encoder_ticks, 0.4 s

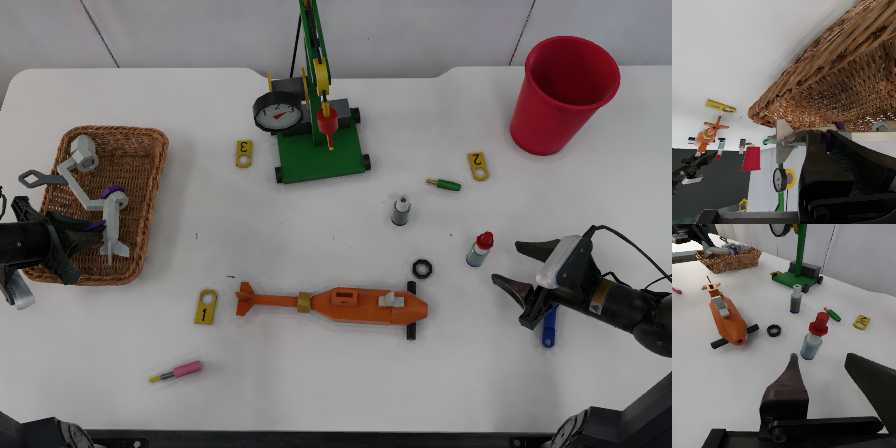R joints -39 119 -28 -88 -61 -1, 287 -290 69, 56 66 -50, 77 -64 2, 62. L joints 36 112 -51 -63 49 -43, 339 372 96, 43 -50 -75, 76 65 1, 17. Camera -8 -24 853, 43 1 -90, -1 -100 -2
1603,3403,1732,1045,1357,2036,62,2459,3319,1473,1334,2605,1553,17

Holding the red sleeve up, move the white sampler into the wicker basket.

1601,3406,1734,1049,1362,2038,62,2464,3332,1472,1335,2621,1563,0
